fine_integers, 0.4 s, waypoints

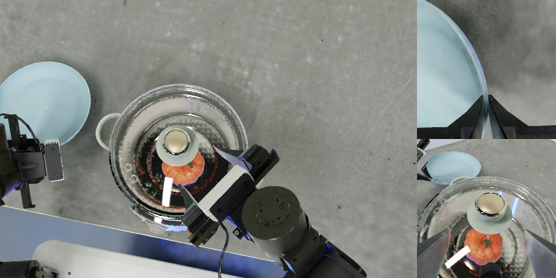R 239 32 216, 46 71 -53, 83 -55 0, 73. L 240 358 58, 44 11 -89, -86 -22 -46, 4. Camera 149 3 791, 24 5 -97, 19 -98 0
23896,3211,21602,-21239,-11403,-11667,7290,24043,35793,5844,-21604,16858,-4065,442

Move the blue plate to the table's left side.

26202,5850,19983,-21236,-11320,-11853,7180,23979,35809,2622,-21630,16871,-4038,0
